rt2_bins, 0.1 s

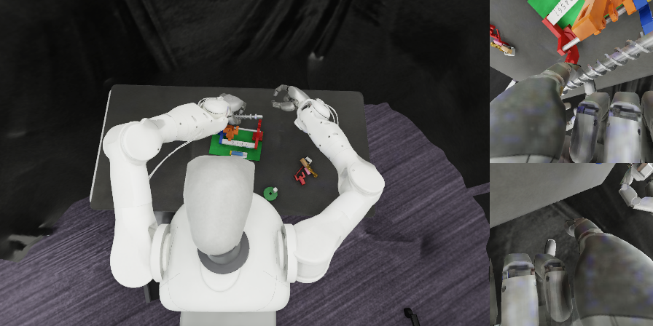R 605 -191 152, 19 74 -65, -93 35 12, 28, tips -39 -80 196, -36 -115 195, -17 -77 100, 3 -78 93, 23 -84 83. L 521 -49 160, -2 -19 -98, 99 -16 1, 13, tips -41 84 194, -40 106 195, -20 75 101, 1 77 96, 18 80 85. Camera -9 -42 1240, 30 -2 -95, -2 -100 1

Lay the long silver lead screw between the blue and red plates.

0 131 131 127 125 128 130 175 128 128 128 128 128 128 128 128 128 128 128 128 128 128 128 129 125 124 128 128 128 255 128 128 128 128 128 128 128 128 128 128 128 128 128 128 128
